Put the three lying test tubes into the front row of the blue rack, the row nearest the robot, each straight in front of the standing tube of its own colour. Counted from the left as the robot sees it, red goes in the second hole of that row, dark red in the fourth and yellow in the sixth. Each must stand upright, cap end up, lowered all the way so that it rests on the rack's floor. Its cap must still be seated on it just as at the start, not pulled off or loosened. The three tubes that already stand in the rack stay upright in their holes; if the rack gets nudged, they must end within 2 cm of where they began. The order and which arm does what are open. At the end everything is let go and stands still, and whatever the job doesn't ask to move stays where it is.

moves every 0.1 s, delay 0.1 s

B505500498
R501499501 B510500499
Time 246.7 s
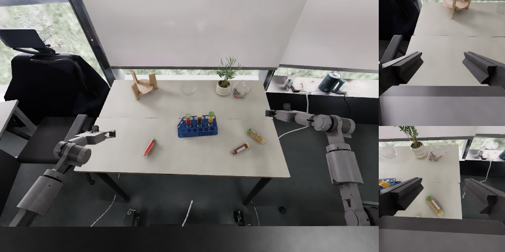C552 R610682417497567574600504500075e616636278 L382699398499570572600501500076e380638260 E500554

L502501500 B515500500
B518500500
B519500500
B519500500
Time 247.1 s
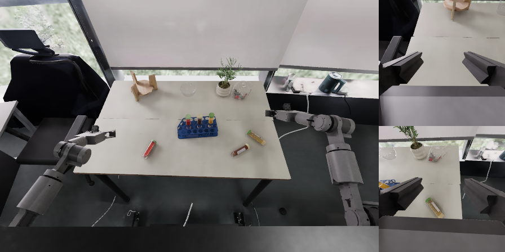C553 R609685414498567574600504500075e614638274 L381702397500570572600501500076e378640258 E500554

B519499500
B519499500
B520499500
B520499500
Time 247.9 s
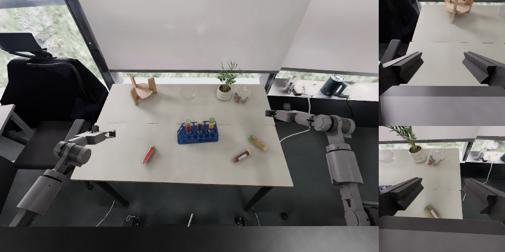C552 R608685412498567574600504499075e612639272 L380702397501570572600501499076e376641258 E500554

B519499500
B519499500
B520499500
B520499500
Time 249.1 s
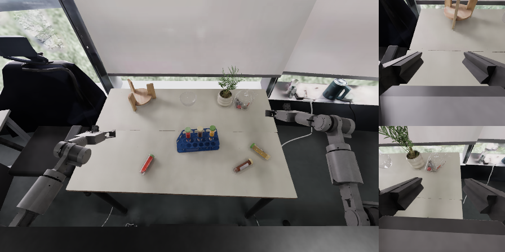C553 R608688410498567574600504500075e613642271 L379705393500570572600501500076e376644254 E500554

B520499500
B520498500
B520498500
B519498500
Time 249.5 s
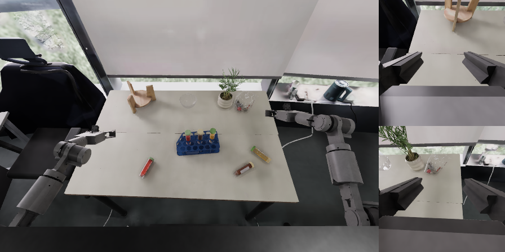C553 R614686411499567574600504498075e617640271 L385703397501570572600501498076e380642258 E500554

B519499500
B519499500
B519499500
B520499500
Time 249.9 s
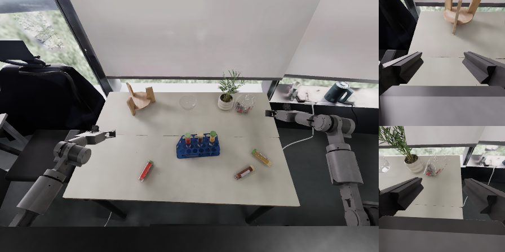C553 R610687413498567574600504499075e614640273 L382704398501570572600501499076e378642259 E500554

B520499500
B520498500
B520498500
B519498500
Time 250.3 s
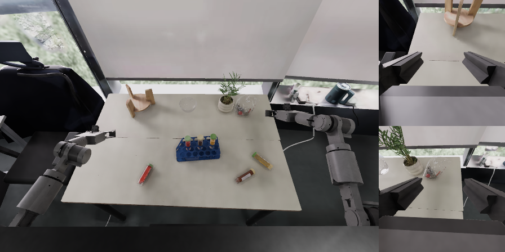C553 R609686413497567574600504500075e615640273 L381703394499570572600501500076e379642255 E500554

B519499500
B519499500
B519499500
B520499500
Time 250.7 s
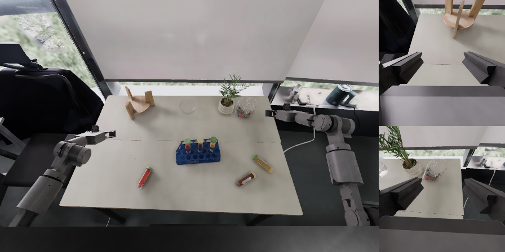C553 R611685413498567574600504500075e616639273 L382702396500570572600501499076e379641257 E500554

B520499500
B520498500
B520498500
B519498500
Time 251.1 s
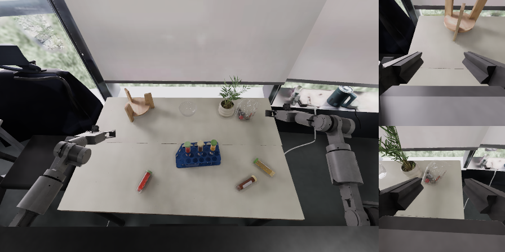C553 R611684411497567574600504500075e617638271 L383701393500570572600501500076e380640254 E500554

B519498500
B514499500
B510499500
B505499500
